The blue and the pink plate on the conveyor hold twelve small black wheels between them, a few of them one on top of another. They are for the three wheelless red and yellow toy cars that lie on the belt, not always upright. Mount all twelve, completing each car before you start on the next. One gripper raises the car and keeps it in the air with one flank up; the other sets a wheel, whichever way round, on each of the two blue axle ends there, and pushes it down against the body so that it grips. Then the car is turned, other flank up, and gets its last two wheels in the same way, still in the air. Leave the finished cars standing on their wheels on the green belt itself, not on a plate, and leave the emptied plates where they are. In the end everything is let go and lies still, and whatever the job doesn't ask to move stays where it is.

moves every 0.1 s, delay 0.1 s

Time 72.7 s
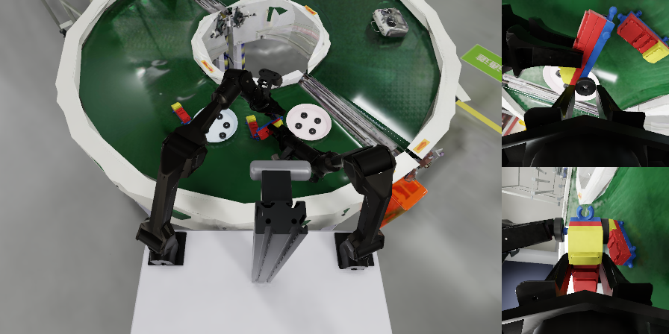C562 R519709401437522574532595499031 L524700408547586520427524564027

R499495500 L506516495
R499493500 L506517494
R499493500 L506516494498502501490
R498493501 L506516494498502501490
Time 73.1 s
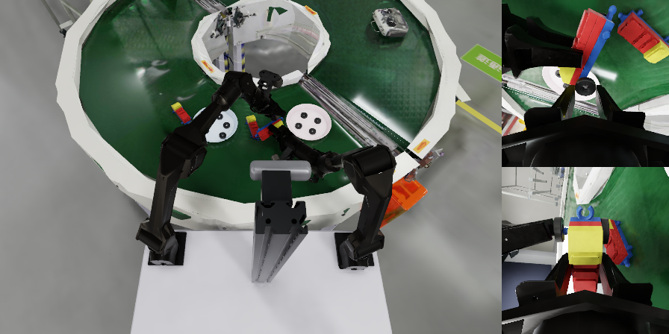C562 R520710401437523574532595498031 L524700408547586522427524564027

R498493501 L504508495497502502490
R498493501 L503500497497502502490
R498493501 L503501496497502501490
R499497501 L502505495497501502490
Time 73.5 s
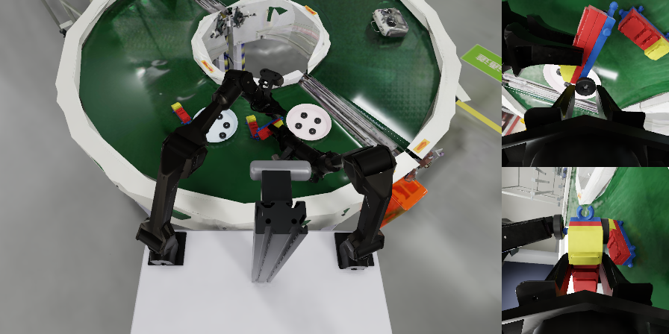C562 R519708401436521574530595500031 L525698408547585521428524565027

L501509495497501502490
L501510495497501502490
L501511495497501502490
L501511495497501502490
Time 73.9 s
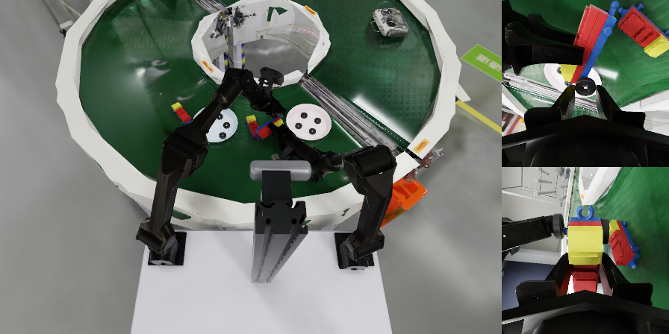C562 R519707401436520574530595500031 L525698408547585522428524565027

L501510495497501502490
L501509495497501501490
L501507495
L501506496
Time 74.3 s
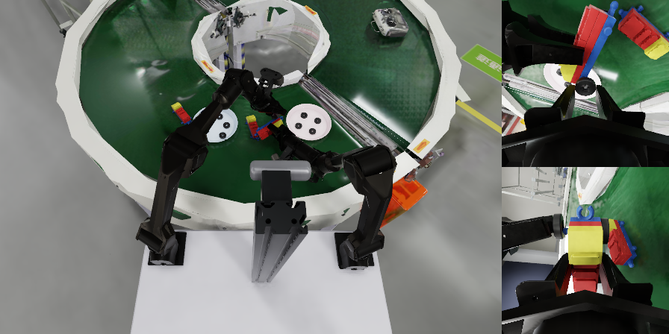C562 R519708401437522574531595499031 L525699408547586521428524565027

L501505496
L501505496
R500498500 L501504496
R500498500 L501504497
R500498500 L501504497
R500498500 L501504497
R500498500 L501503498
R500498500 L501503498
R500497500 L501502498
R500498500 L500502498
R500497500 L500502499
R500497500
R499497501
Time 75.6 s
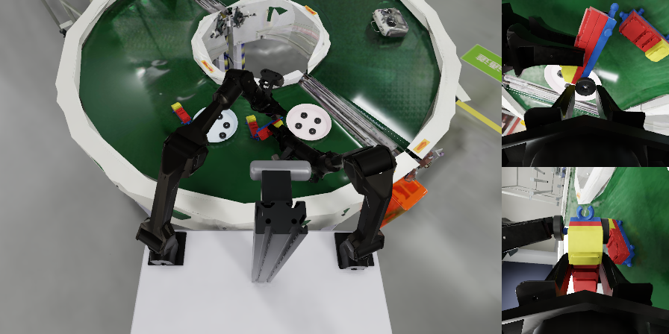C562 R519709401437523574532595498031 L525699408547586520428524565027

R499497501
R499497500 L499496500
R499497501 L497490500
R499497501 L496486500
L495482504503498499490
R502503501 L493479507504497498490
R502503501 L491478508504497498490
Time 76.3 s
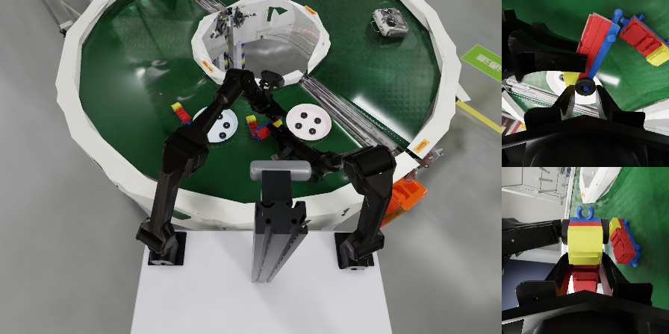C562 R518707400436520574530595501031 L524700406546587517428525565027

R502503501 L491479508504497498490
R502504500 L491480508504497498490
R502504500 L492480508504497498490
R503504500 L492480508504498498490
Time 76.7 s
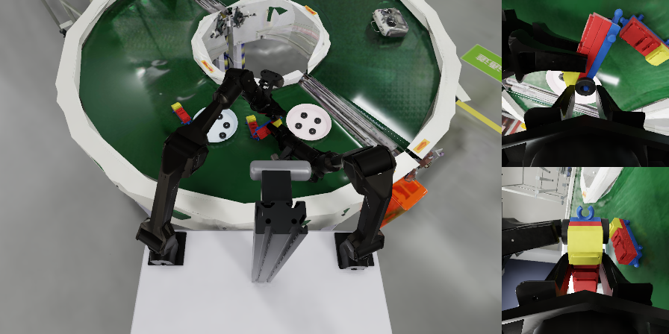C562 R518707401435520574530595501031 L524700406546587517428525565027

R503504500 L492480508504498498490
R502504500 L492481508504498498490
R502505500 L495484506504498499490
R503506501 L498488505503499499490
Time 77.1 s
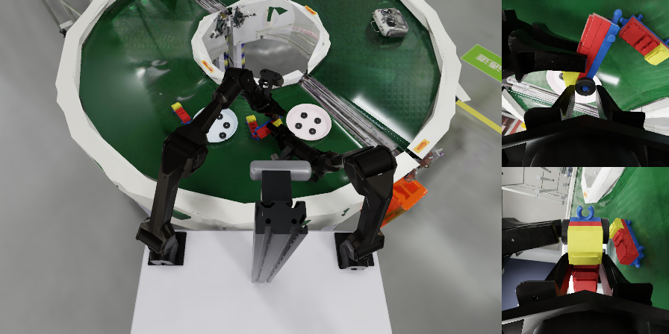C562 R518706401435519574531595503031 L524698406546587518428525565027

R503508500 L500491504
R503508500 L501493503
R503508500 L501493504
R503508500 L500493504
R503507500 L500493505
R503507500 L500493505
R503507500 L500493505
R503506500 L500493504
R503506500 L500493504
R502505500 L500493504
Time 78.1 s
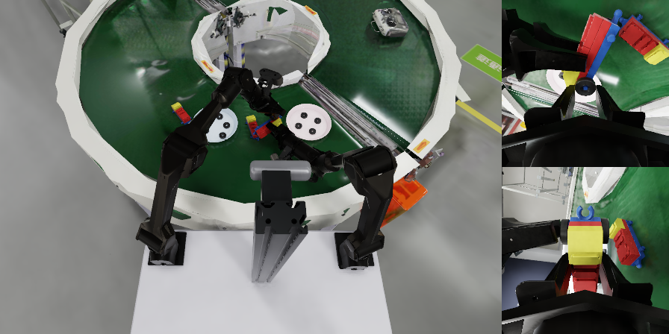C562 R518706401435519574531595502031 L523698406546587518428525564027

R502503500 L500494504
L500494504
R497499498 L500496503
R493498496501497500490 L501497502
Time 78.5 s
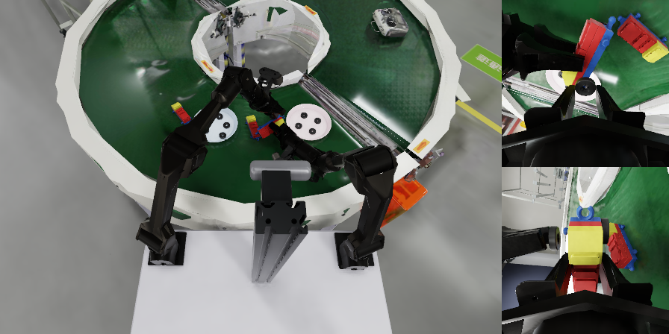C562 R520708402438521575531595499031 L523697407546587519428524565027

R493498496 L501498502
R494498496 L501499502
R495498497 L501500502
R496498498
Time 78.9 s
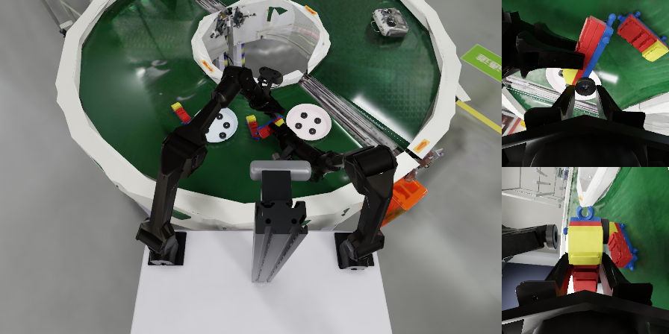C562 R520708401437521575531595499031 L523697407546587519428524565027

R497498499
R498498499
R499498500
hold
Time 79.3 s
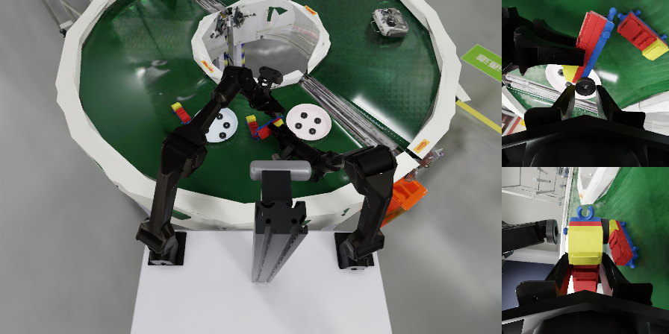C562 R519708401436521574531595500031 L523697407546586520428524565027

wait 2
L501501498
L502502497
L502504497
L502505496
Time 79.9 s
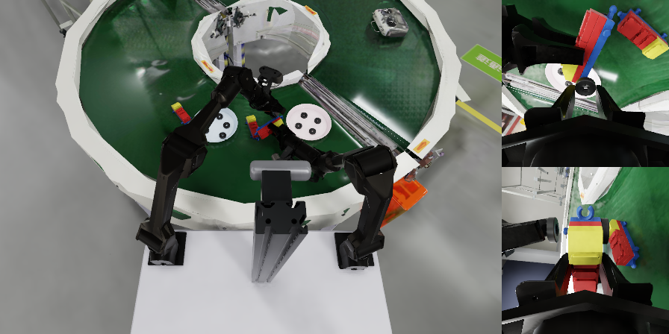C562 R519707401436521574531595500031 L523697408547586521427524564027

L502506496
L503505496
L503505496
L503505496
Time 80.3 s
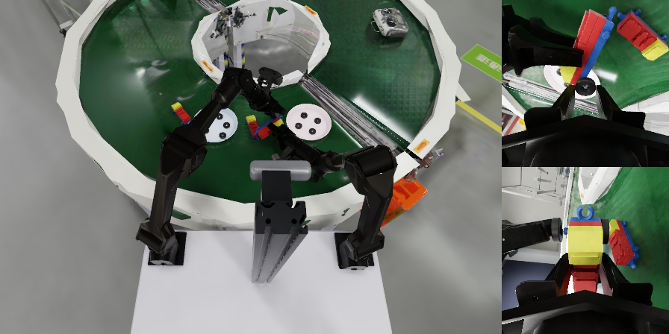C562 R519707401436521574531595500031 L524698408547586521427524564027

L503505495
L503505495
L503506495
L503506494
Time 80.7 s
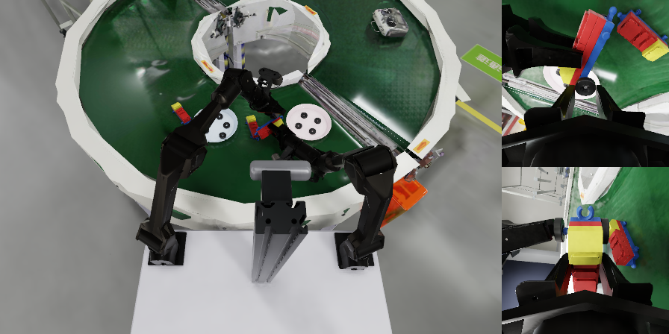C562 R519707401436521574531595500031 L524698408546586521427524564027

L504508494
L504510494
L505512494498502501490
L506514494497503502490
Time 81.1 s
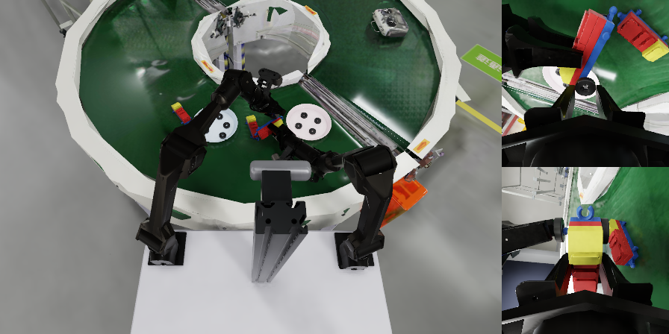C562 R519708401436521574531595499031 L524699408547586522426524563027

R500498500 L506516493496503502490
R500498500 L507519493496503503490
R499498500 L506521491496503503490
R499497500 L506522491496503503490
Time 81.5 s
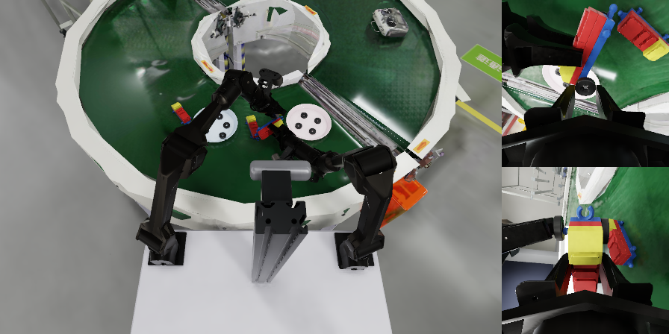C562 R520709401436522574531595498031 L524699408547586522427524564027

R499496500 L505521491496503503490
R499496500 L505521491496503503490
R499496500 L504513492496503503490
R499496500 L503505493496503503490
R499496500 L503506493496503503490
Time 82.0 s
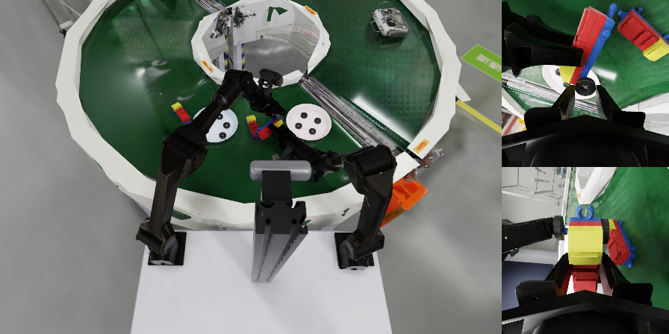C562 R519708401436522574531595499031 L524699409547586521427524564027

R499497500 L502509492496503503490
L502511492496502503490
L502512492496502502490
L502512492496502502490
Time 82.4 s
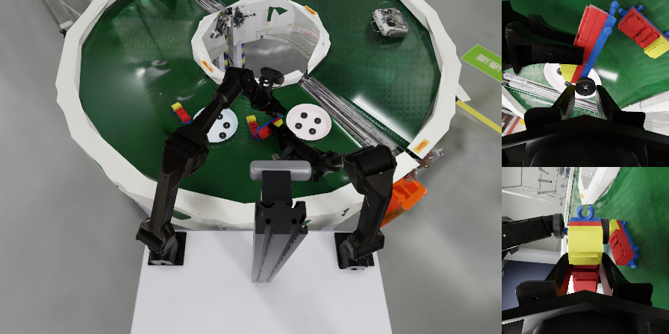C562 R519708401436520574530595500031 L525698408547586521428524565027

L502512492497502503490
L502511493497501502490
L501510493497501502490
L501509494497501502490
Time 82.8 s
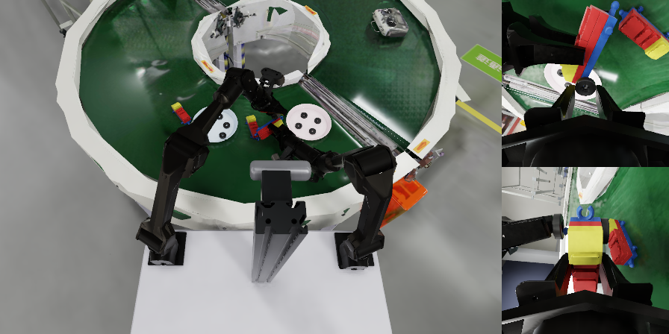C562 R519708401436522574531595499031 L525699408546586520428524565027

R500498500 L500507496
R500497500 L500506497
R500496501 L499504499
R500497501
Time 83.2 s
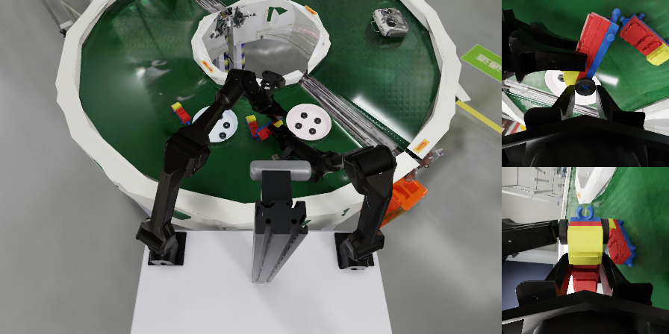C562 R519708401436522574531595499031 L525701407545588517428524565027

R500498501 L500498501
R500498501 L500498501
L499498501
R500498501 L500498501
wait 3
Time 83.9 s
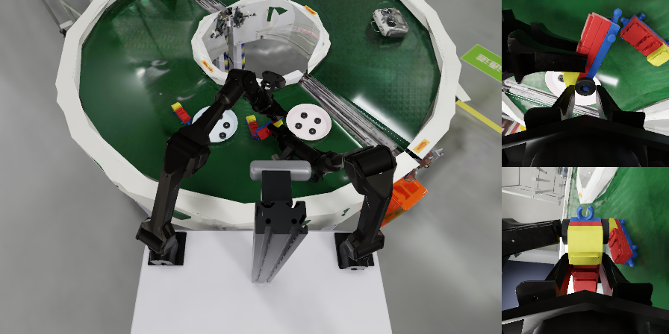C562 R519708401436521574531595499031 L525701407545588517428524565027

hold
hold
L500500500500500499516
L500500500500500499516
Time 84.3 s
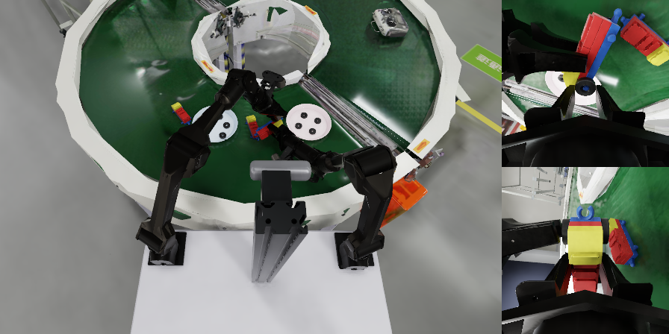C562 R519708401436521574530595500031 L525701407545588517428524565031

L499500500501500500510
L501499500
R501502500 L501500499
R501502500
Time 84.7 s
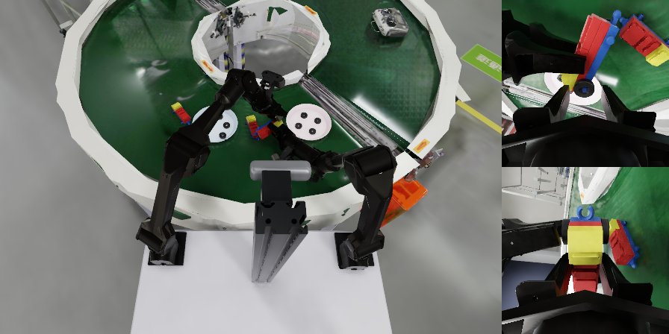C562 R519708401436521574530595500031 L525701407545588518428524565041

hold
hold
L497489500501499499500
L494478500502497498500
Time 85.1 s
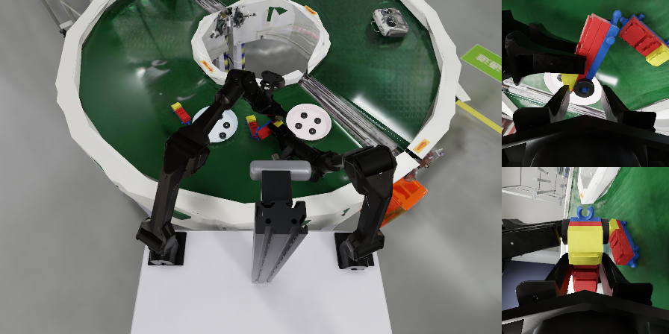C562 R519707401436520574530595500031 L525701407545588518427524565041

L489469501504496497500
R500503499 L484462502505495496500
R501507498 L474466507505495496500
R502509498498501498490 L465472512504495497500
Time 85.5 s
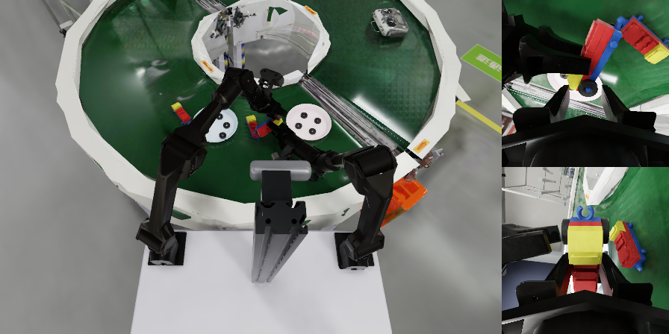C562 R519705401435518574530595503031 L521694405546586521426524563041

R502508498498501498490 L456484515503495499500
R502508498 L453494515502496502500
R502508499497501499490 L459497511502497502500
R502506499 L461503509501496504500
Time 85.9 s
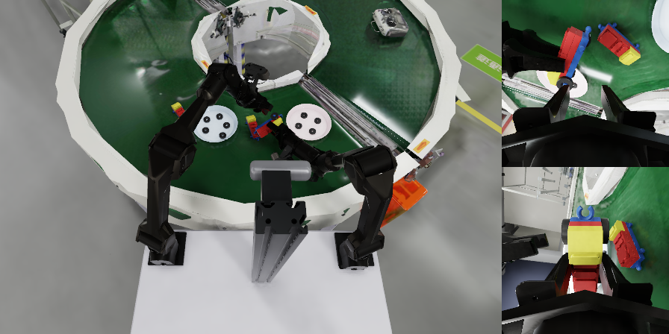C562 R519706401436519574531595502031 L508695409543588522423523560041

R502505499 L460508508500496505500
R501503500 L458512509500495507500
L456514510500495508500
L453515511500495508500
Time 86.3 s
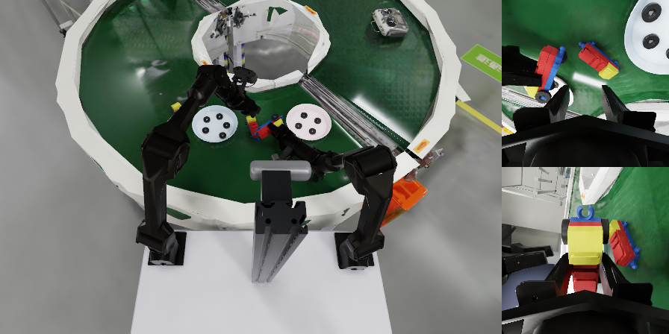C562 R519707401436520574531595501031 L497701409536592519420519557041

L453515511501495508500
L453515510501495509500
L453516510500495509500
L453517510500495509500
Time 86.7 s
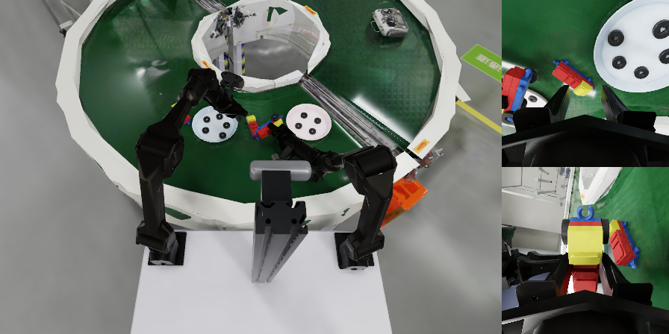C562 R519707401436520574531595500031 L486707410528594518417514554041

L466509509501496506500
L465512508500496507500
L460515508499496508500
L455520508498496510500
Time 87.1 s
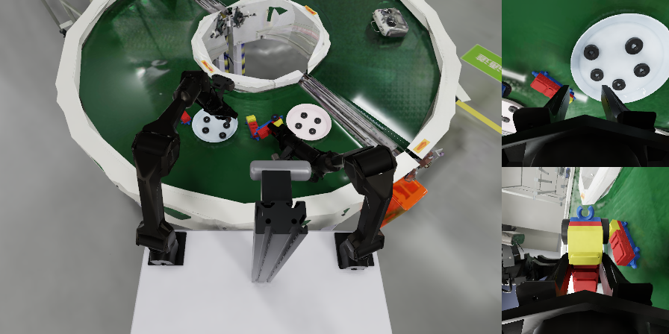C562 R519707401436520574531595500031 L477712411521596518415509551041

L452525508498495511500
L454527507498495511500
L459524506498495510500
L468523505499496507500
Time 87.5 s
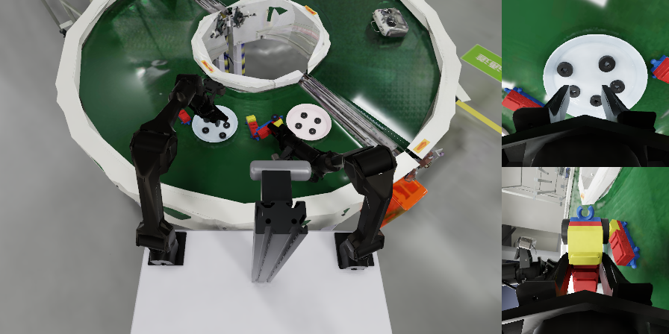C562 R519707401436521574531595500031 L465720413512598516412503548041

L477521504499497504500
L482519504500498503500
L484516504
L486510504
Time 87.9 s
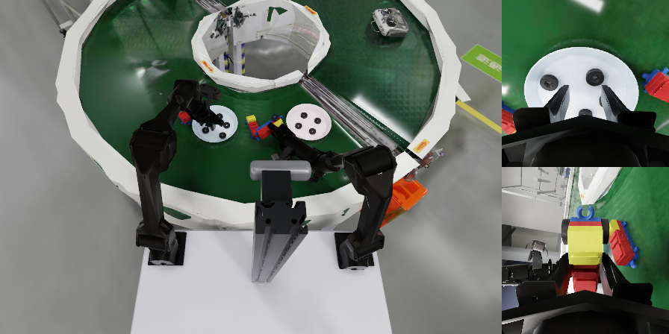C562 R519707401436521574531595500031 L462726413510598516412501547041

L488505504
L488502503
L488501502
L488501502
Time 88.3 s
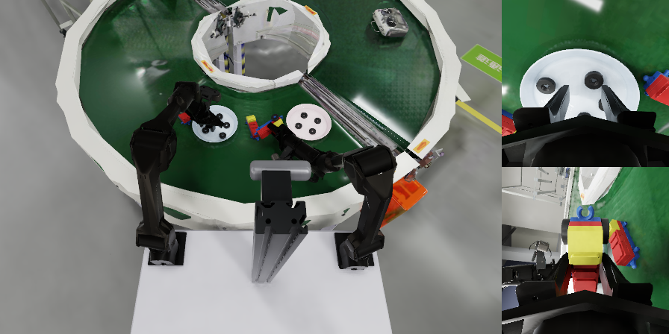C562 R519707401436520574531595500031 L462727413510598516412501547041

L488500502
L490500502
L493503502
L496506501
L499508501
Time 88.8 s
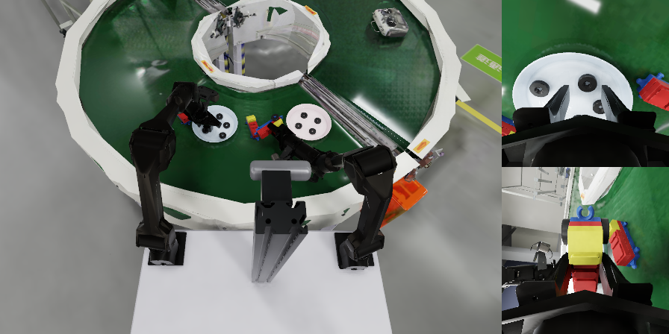C562 R519707401436520574531595500031 L459728414508598516411500546041

L500509501
L500510500
L500508500
L500504500
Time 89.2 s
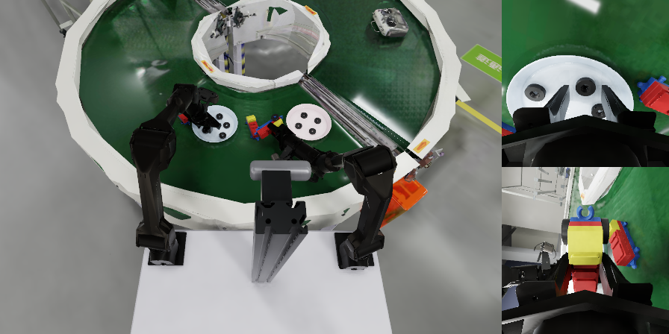C562 R519707401436520574531595500031 L459731414508598516411500546041

hold
hold
hold
L500501499500500500475
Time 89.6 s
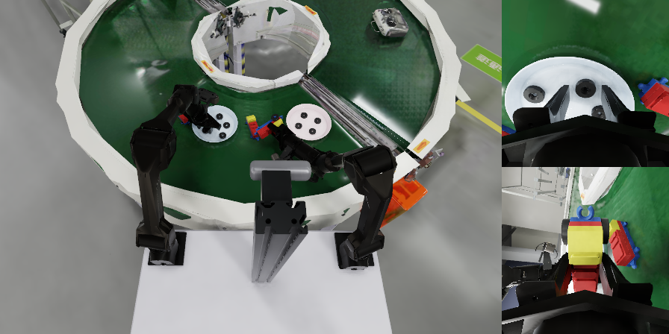C562 R519707401436520574531595500031 L459731414508598516411500546041

L500501500500500500475
L500500500500500500486
L500500500500500500489
L500500500500500500489
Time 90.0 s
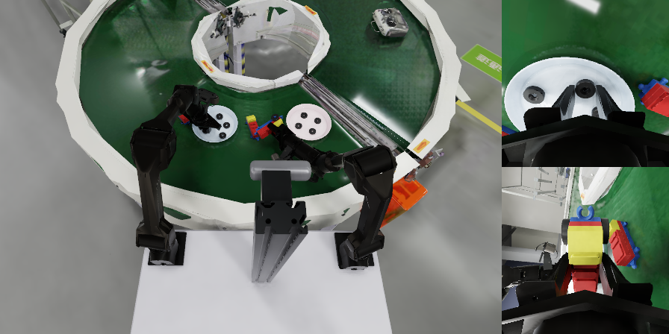C562 R519707401436520574531595500031 L459731414508598516411500546027

L500500500500500500489
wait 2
L501487500
L501475500
L509464497501503498490
L518456495502506496490
L533455491504512492490
L547457487504516489490
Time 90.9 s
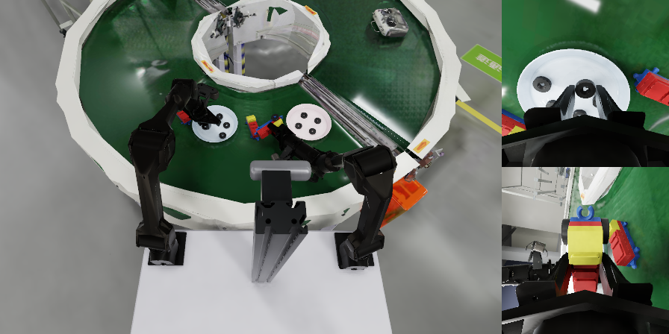C562 R519707401436520574531595500031 L462721413511598517413501550027

L555460484505519487490
L559460483505520486490
L559460483505520486490
L559460482505520485490
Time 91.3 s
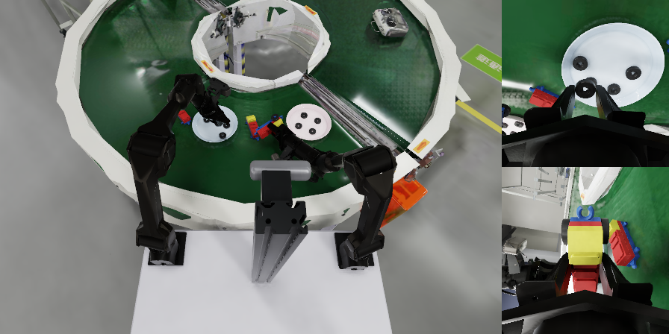C562 R519707401436520574531595500031 L479710408528594517429509569027

L556463483505519485490
L553467484504517486490
L542473488503513488490
L540479488501508492490
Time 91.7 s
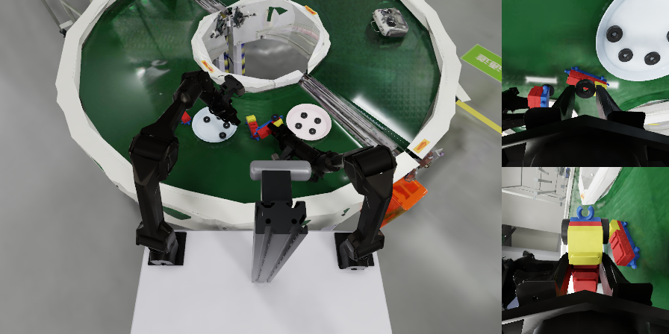C562 R519707401436520574531595500031 L491703404540590516442512580027

L538484489499504494490
L537486489498502495490
L533490490497501496490
L525493492497501496490
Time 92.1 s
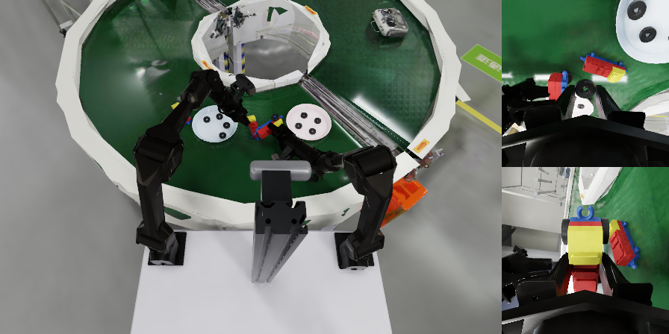C562 R519707401436520574531595500031 L500700402543589514445513583027

L520497494497501497490
L517499495498501497490
L516500495498500497490
L516500495498500497490
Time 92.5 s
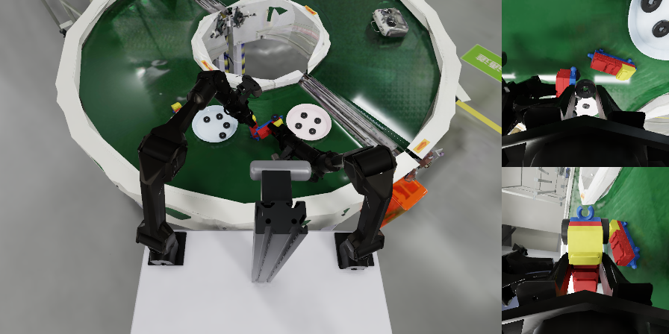C562 R519707401436520574531595500031 L503701400543590513446514583027

L516500496498500497490
L516501497498500497490
L516500498499500497490
L513497499499500497490
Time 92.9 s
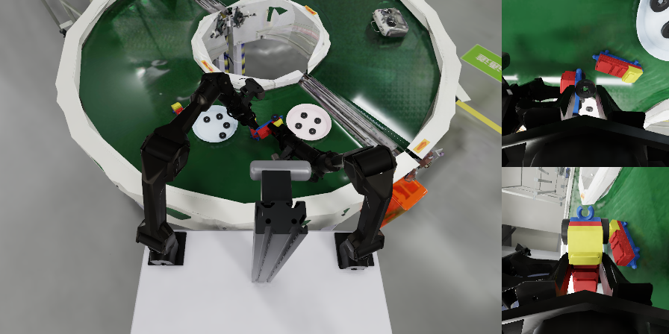C562 R519707401436520574531595500031 L506703399542590510447516583027

L511494500500500496490
L510493501500499496490
L509493500500499496490
L509492500500499496490
L509492500500499496490
L509493500500499497490
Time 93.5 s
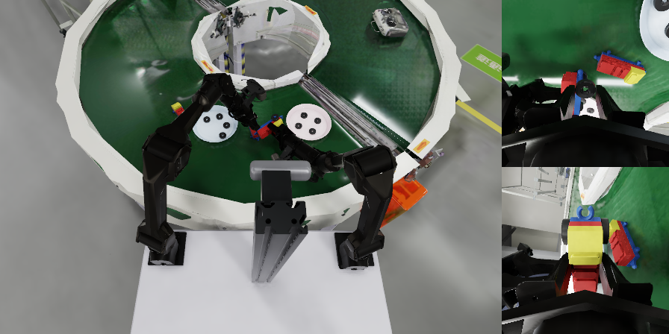C562 R519707401436520574531595500031 L506703399542590510447516583027

L508495500
L505497500
L502499500
hold
